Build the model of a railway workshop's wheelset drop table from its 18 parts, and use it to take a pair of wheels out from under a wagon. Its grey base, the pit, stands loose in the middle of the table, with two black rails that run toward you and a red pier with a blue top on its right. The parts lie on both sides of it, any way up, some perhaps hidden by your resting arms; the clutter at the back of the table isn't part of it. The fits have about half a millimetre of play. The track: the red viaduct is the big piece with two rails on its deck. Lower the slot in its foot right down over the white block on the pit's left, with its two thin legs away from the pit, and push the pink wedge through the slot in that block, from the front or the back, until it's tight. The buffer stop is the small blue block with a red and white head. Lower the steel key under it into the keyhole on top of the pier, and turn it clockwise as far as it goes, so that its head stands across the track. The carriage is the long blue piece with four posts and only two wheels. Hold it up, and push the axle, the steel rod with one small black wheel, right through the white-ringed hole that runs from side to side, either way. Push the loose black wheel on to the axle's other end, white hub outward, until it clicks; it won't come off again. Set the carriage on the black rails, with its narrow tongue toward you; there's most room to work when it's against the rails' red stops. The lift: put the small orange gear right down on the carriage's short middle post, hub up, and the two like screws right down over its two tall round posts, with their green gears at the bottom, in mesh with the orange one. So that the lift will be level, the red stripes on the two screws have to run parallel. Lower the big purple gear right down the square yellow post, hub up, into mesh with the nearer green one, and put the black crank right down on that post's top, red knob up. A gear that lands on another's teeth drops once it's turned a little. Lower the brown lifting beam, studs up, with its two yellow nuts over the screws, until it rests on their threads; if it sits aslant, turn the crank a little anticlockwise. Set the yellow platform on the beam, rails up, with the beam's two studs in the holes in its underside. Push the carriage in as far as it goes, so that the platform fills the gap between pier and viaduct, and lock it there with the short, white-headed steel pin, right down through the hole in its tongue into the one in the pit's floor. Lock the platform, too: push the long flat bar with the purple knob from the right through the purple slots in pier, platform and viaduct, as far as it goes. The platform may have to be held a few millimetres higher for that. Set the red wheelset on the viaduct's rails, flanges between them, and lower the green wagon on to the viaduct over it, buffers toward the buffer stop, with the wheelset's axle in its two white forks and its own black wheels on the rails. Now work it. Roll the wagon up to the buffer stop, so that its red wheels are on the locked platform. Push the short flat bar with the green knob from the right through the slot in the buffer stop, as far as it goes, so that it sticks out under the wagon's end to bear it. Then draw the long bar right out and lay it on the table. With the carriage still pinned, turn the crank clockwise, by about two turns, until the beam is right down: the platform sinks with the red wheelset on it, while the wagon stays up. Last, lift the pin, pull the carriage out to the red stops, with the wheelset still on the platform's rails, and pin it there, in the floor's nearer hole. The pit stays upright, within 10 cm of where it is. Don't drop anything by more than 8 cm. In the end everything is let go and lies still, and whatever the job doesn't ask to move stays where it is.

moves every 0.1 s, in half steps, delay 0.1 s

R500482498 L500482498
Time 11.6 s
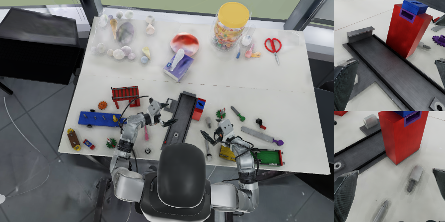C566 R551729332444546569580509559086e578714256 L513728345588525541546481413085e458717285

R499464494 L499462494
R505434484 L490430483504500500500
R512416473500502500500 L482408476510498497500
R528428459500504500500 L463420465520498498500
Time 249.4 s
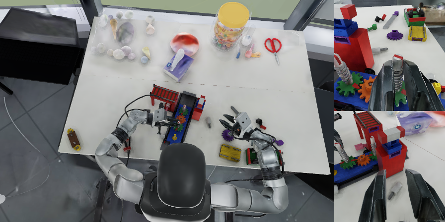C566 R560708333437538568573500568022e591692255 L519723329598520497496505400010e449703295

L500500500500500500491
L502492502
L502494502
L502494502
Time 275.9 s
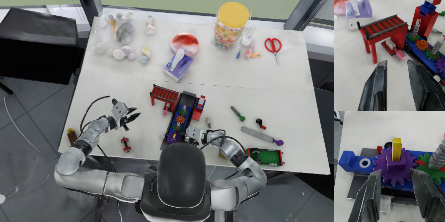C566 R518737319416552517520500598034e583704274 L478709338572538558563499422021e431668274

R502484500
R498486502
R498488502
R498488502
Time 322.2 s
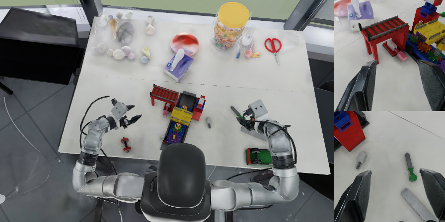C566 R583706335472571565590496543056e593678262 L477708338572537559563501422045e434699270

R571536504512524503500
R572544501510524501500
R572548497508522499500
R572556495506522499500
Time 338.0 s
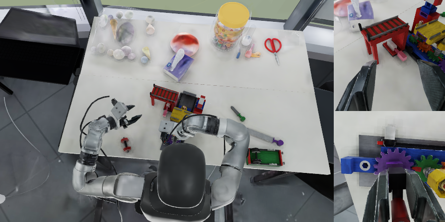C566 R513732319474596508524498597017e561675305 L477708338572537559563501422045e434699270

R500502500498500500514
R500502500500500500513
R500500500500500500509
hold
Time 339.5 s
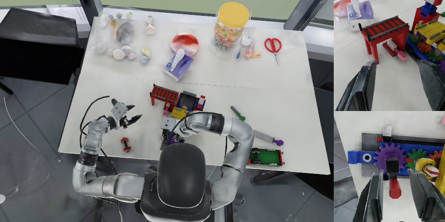C566 R514723319474596509523498597028e562669304 L477708338572537559563501422045e434699270

hold
hold
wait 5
R502488504499498508505
R503476508497494516505
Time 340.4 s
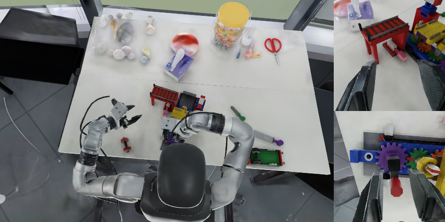C566 R515723318473596507523499597029e563668303 L477708338572537559563501422045e434699270

R508458519499490528500
R510448523497488536500
R518448526498494540500
R522454524498500542500
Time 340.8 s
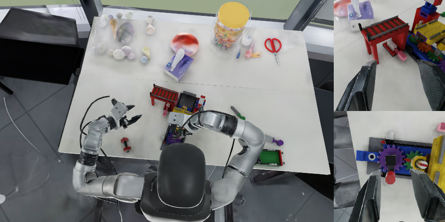C566 R517715321457590502519506598033e571667299 L477708338572537559563501422045e434699270

R530466523498512538500
R532474525499518536500
R534488525501526530500
R536496523502532526500
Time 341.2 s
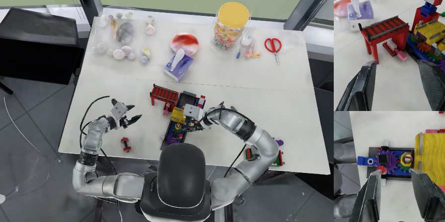C566 R524710325439579506526514596033e581669290 L477708338572537559563501422045e434699270

R536506517502538520500
R534514515504538518500
R531522509505538514500
R531524513509540511500
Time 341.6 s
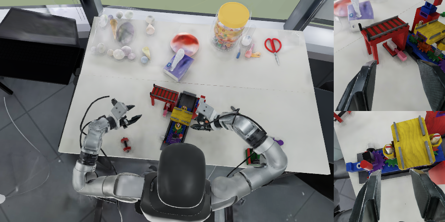C566 R532713328434572523547516587033e587672282 L477708338572537559563501422045e434699270

R531526511511542507500
R529528509511542507500
R529530509511542505500
R529532509512542505500
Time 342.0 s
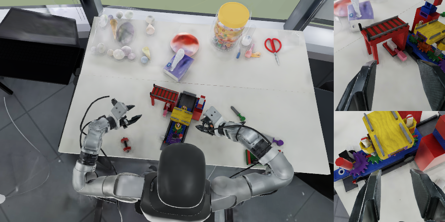C566 R539718329440568543568514572033e590674274 L477708338572537559563501422045e434699270

R533538507512542503500
R535540505512542503500
R533540505514542501500
R535540505516540499500
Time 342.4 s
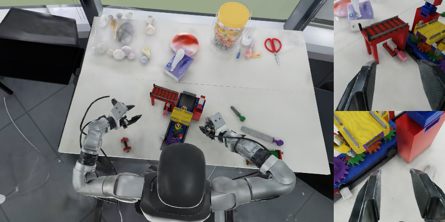C566 R545725330453563561584511553033e592676269 L477708338572537559563501422045e434699270

R534542503518540496500
R532542503518540496500
R528540501518536496500
R526534500516532497500e495554488
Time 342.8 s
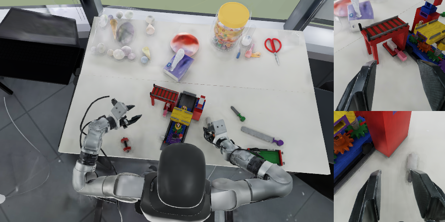C566 R550733331471558577595505531033e592682268 L477708338572537559563501422045e434699270

R526530500512528495500e495548486
R516514501510516495500
R511506509508508495500
R505512508504506498500
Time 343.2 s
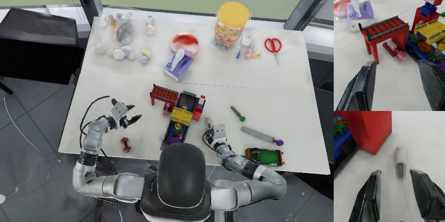C566 R554737332484553583598502518033e591690267 L477708338572537559563501422045e434699270

R503518506
R503518506502506498500
R504516504
R502516504502504498500
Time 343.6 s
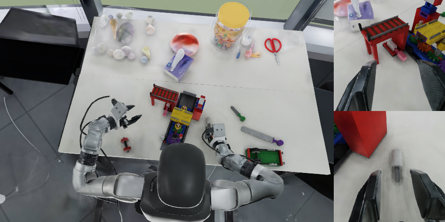C566 R555739334488551585599501514033e590692268 L477708338572537559563501422045e434699270

R502514502
R498512498
R499508494
R497506494
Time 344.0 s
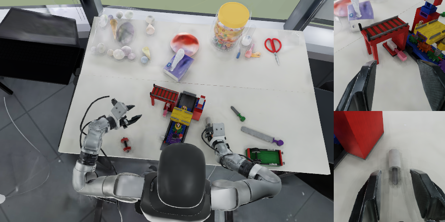C566 R555741335490551585599500512033e589694268 L477708338572537559563501422045e434699270

R495504492
R495504492
R493504493
R495504492
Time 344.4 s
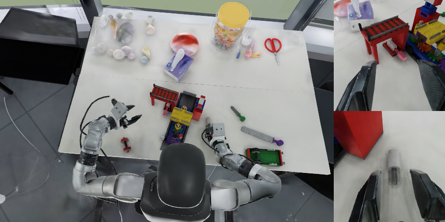C566 R555741335490551586599500512033e589694268 L477708338572537559563501422045e434699270

R497504494
R498502496
hold
hold
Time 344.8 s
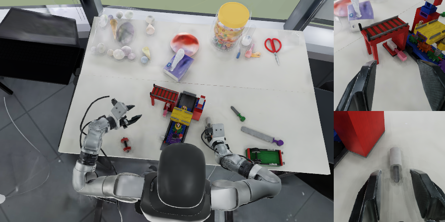C566 R555741335489551585599500513033e589695268 L477708338572537559563501422045e434699270

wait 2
R501508510500504500500
R500514520
R504514520
R508512519
R504510518
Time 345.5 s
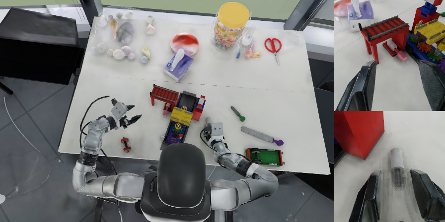C566 R555743337491551586599500511033e588697270 L477708338572537559563501422045e434699270

R502508520
R502508518500502500500
R503506514
R503506514
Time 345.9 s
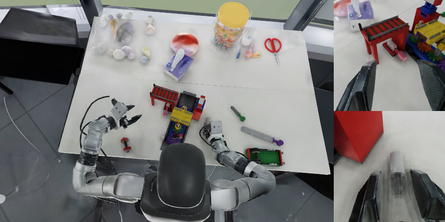C566 R554745339491551586599500510033e587698271 L477708338572537559563501422045e434699270

R503506516
R501504514
R503502510
R503500506
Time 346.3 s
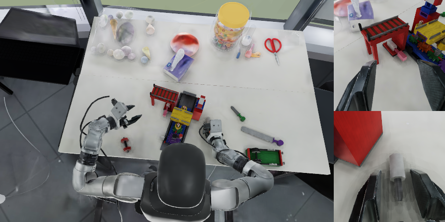C566 R554746341491551586599500510033e586699272 L477708338572537559563501422045e434699270

R500498504
R500498504
R500498504
hold
hold
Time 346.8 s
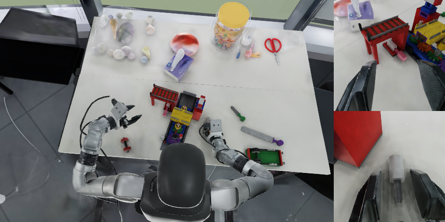C566 R555746342491551586599500510033e586699272 L477708338572537559563501422045e434699270

hold
hold
R500500500500500500474
R500500500500500500474
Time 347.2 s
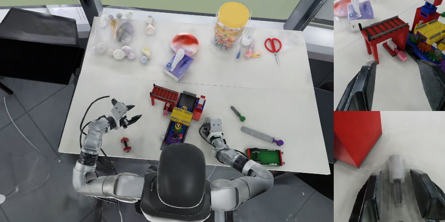C566 R555746342491551586599500510027e586699273 L477708338572537559563501422045e434699270

R500500500500500500486
R500500500500500500492
R500482500500500500492
R500466500500500500492
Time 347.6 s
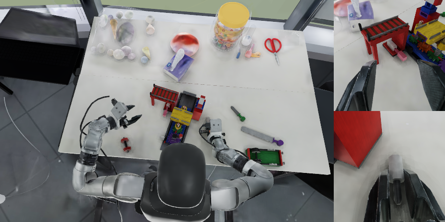C566 R555746342491551586599500510015e586699273 L477708338572537559563501422045e434699270

R498450500
R498442500
R498462498
R496482496
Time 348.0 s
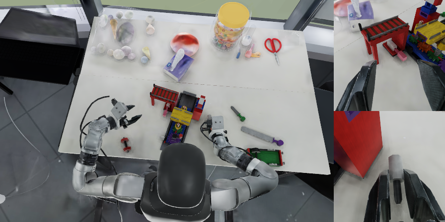C566 R555738342491551586599500510015e588695273 L477708338572537559563501422045e434699270

R498496498
hold
hold
hold
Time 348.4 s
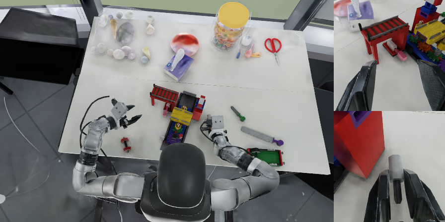C566 R554737342491551585599500511016e589693273 L477708338572537559563501422045e434699270

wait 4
R504480504506496497490
R509460507513492493490
R511432513523486490490
R506412518531480489490
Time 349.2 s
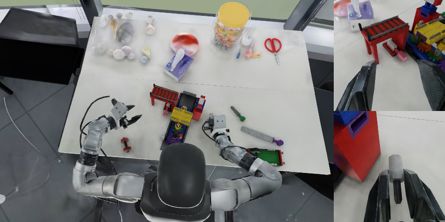C566 R556733342491548587599497512016e590691272 L477708338572537559563501422045e434699270

R502406520535478489490
R493410517535478487490
R485418515535478487490
R483422514537478487490
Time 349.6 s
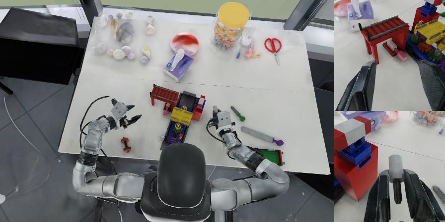C566 R557718346483532593597486522016e592684269 L477708338572537559563501422045e434699270

R477428510537478487490
R475432508537480487490
R469440507537480485490
R465446507537480485490
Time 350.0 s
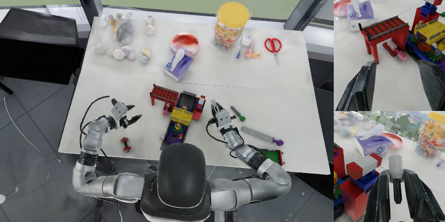C566 R553706347472514595592474530016e592683269 L477708338572537559563501422045e434699270

R456454504535480485490
R452458502535480485490
R446466499535480487490
R450474499531482487490e490534517
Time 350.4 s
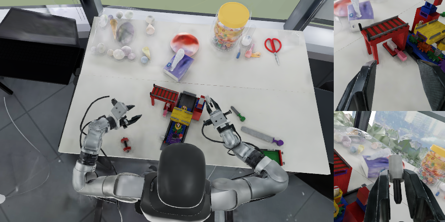C566 R545698348461497592585460535016e591685271 L477708338572537559563501422045e434699270

R460484498523488490490
R470490499519492490490
R474494498515494493490
R476496498513494493490
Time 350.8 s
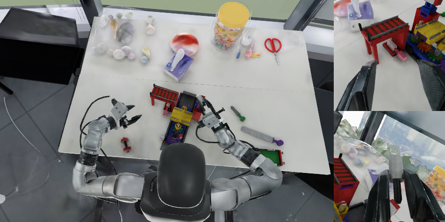C566 R537695348453487587579451535016e589690274 L477708338572537559563501422045e434699270

R480498498510496495490
R482500500508496495490
R484500499508496495490
R484500499508496495490
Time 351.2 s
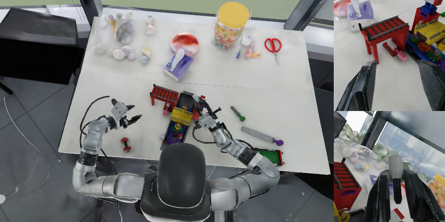C566 R534694347450483585577446535016e588692276 L477708338572537559563501422045e434699270

R482500500508496497490
R488500499
R494502501
hold
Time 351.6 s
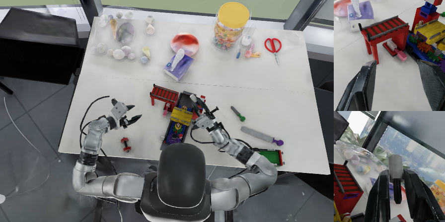C566 R531694347448481583575444534016e587693277 L477708338572537559563501422045e434699270

hold
hold
hold
hold
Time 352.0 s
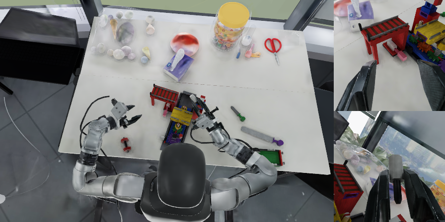C566 R531694347448481583575444534016e587693277 L477708338572537559563501422045e434699270

L507492507497504494488
L513484515493508487488
L524474522486514477493
L532472523481520472500
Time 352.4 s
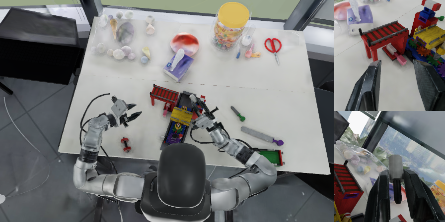C566 R531694347448481583575444534016e587693277 L479706340575534557561498421034e434699274

L540472522479522468500
L544476520477522468500
L550482516475522466500
L553482513475522466500
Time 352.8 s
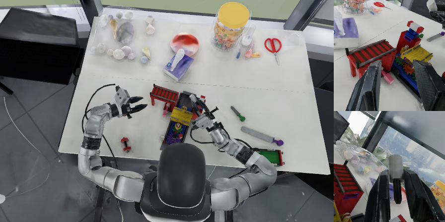C566 R531694347448481583575444534016e587693277 L486699345587524544548480415034e438698284

L559484509477522466500
L563484506479522468500
L569486504479524468500
L572484501481524468500
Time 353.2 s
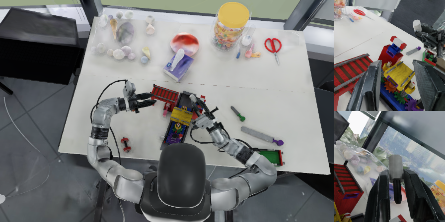C566 R531694347448481583575444534016e587693277 L495696347595511530532460414034e444699293

L578486497481524466500
L580486495481524466500
L554488495488516479500
L548490494492514483500
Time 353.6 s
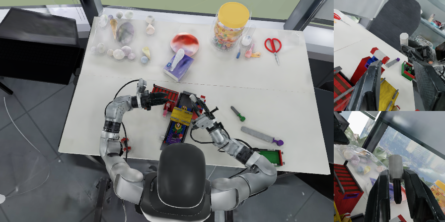C566 R531694347448481583575444534016e587693277 L508694347598495518512446417034e452702299

L549490491494514482500
L555488491492514481500
L545488492495512484500
L537486493497510488500
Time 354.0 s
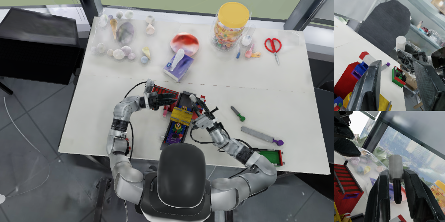C566 R531694347448481583575444534016e587693277 L515695346598487512502440420034e457703301

L534486495499506492500
L530484493501506494500
L530484493502506496500
L528482493504506496500
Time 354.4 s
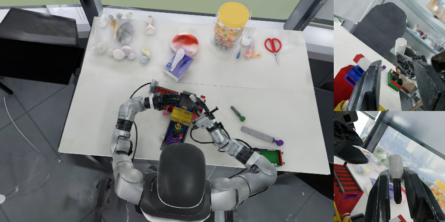C566 R531694347448481583575444534016e587693277 L519694346598483511498438421034e460704301

L528484495502506496500
L528484495502506496500
L522486494502504496500
L516488495
